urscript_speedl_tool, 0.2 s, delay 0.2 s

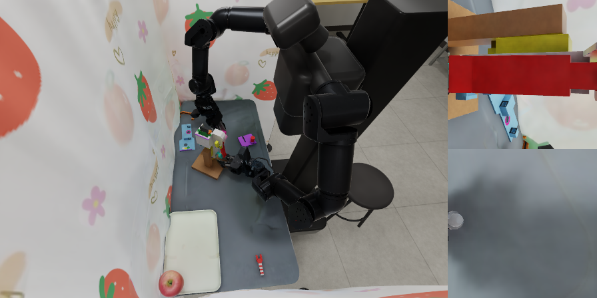R -9 927 752, 45 87 -21, 41 0 91, 23. L -15 900 549, -85 26 45, 47 1 88, 25. Camera 956, 0 83 56, 100 0 0

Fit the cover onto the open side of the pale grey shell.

speedl(in_tool([0.005, -0.001, 0.009, 0.00, 0.00, 0.00]), a=5) # right
rq_move(255) # right
speedl(in_tool([0.000, 0.000, 0.000, 0.00, 0.00, 0.00]), a=5) # left
rq_move(196) # left
